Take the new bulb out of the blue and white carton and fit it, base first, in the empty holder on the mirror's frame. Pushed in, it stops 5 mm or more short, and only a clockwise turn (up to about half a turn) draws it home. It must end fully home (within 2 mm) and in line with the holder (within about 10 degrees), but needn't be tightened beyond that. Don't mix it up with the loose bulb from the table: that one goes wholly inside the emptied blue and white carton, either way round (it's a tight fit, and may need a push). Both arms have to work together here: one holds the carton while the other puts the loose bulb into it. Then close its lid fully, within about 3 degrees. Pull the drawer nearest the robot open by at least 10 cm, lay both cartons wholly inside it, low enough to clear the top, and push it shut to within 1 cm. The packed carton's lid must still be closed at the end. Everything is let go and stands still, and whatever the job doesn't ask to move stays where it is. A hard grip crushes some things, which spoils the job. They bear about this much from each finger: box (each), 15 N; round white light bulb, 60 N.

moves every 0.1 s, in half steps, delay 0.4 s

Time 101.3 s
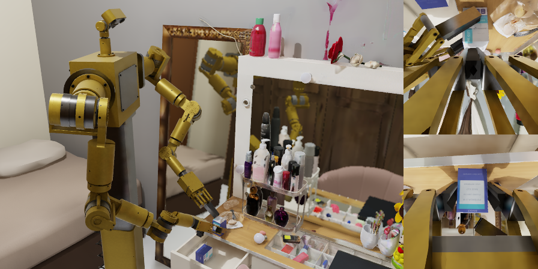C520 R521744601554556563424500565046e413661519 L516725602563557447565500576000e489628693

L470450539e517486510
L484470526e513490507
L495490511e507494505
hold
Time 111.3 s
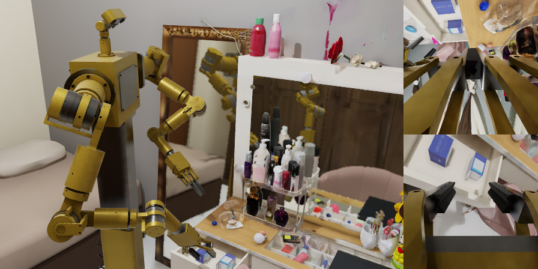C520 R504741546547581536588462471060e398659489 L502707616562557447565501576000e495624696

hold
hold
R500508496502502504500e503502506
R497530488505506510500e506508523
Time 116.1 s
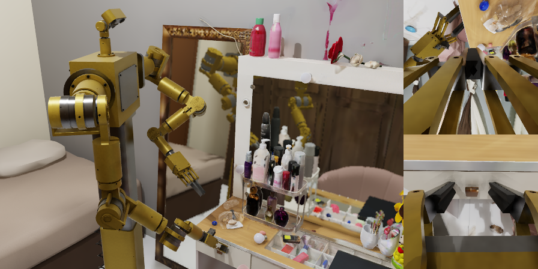C520 R521762589540571558582500443060e426660521 L502707616562557447565501576000e495624696

R496498498496498500500e495502492
R492498497492496501500e499502486
R495496492490496501500e498502482
R495496488488494501500e500502478
R494496482486496499500e499502474
R496494480486496497500e497502470
R496494476484496498500e499502468
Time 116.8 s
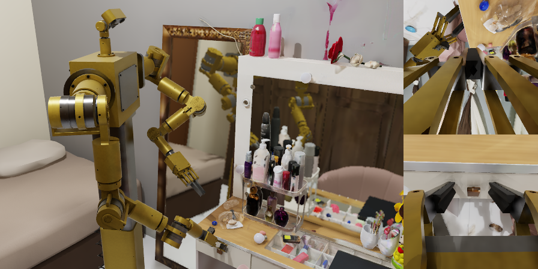C520 R520761590539573556583499444060e425660519 L502707616562557447565501576000e495624696

R499492472483498496500e501500466
R503486470483500494500e498500464
R505484465483502492500e498500464
R509480467483504490500e500498462
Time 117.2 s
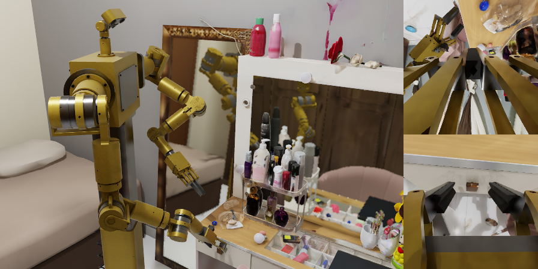C520 R519760586537578550584494446060e425661514 L502707616562557447565501576000e495624696

R511474469485504487500e502498462
R515466470486504485500e500496462
R514464475490506485500e500496464
R516458480494506484500e500496464
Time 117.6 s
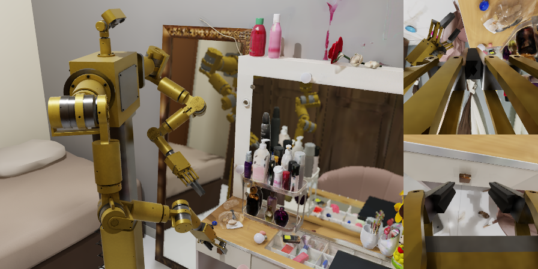C520 R519758580541582539583485446060e425661507 L502707616562557447565501576000e495624696

R514456482496506484500e501494466
R515454486498506482500e501494468
R511454493500506484500e501494470
R510456497501504486500e502494476
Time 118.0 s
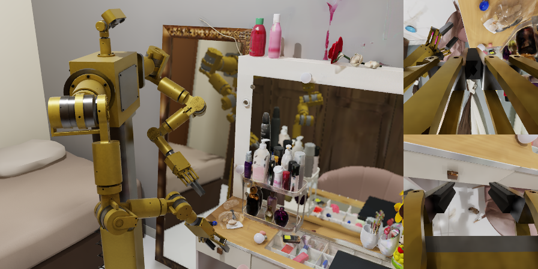C520 R522751574550581530578473444060e425660500 L502707616562557447565501576000e495624696

R508458499503504488500e502494478
R504464502503504490500e500496482
R502474502503502492500e499496486
R502484504e499498492
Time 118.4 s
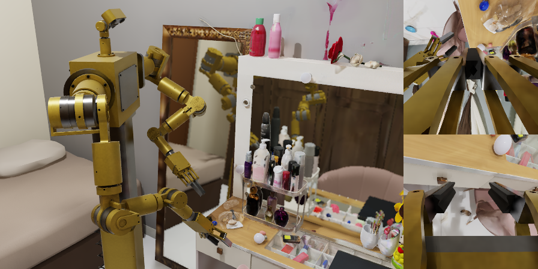C520 R525742571560575527571464440060e426659493 L502707616562557447565501576000e495624696

R500492502e500500496
R500496504
R500498504
hold
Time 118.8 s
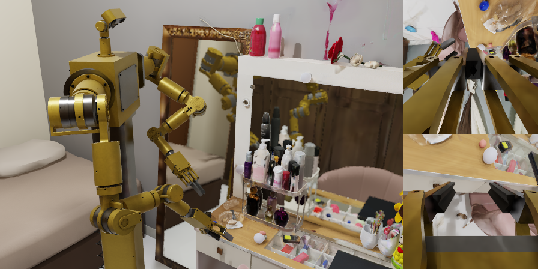C520 R526736571566571526567460438060e426658490 L502707616562557447565501576000e495624696

R498496502
R498496502
hold
R500500502e500500500
R504502502502502500500e502500502
R508502501504506500500e506498501
R512504501506508499500e512498503
R517504504508510497500e517498504
R522504504510512497500e519496506
